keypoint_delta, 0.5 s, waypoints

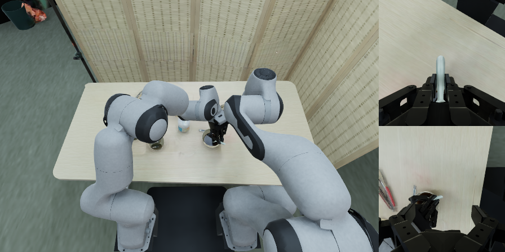R 256 789 487, 2 100 2, 3 2 -100, 85. L 193 1008 526, 29 87 -39, -81 1 -58, 13. Camera 1106, 2 85 52, 100 -2 0

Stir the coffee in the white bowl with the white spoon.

L507503482459516515494518542
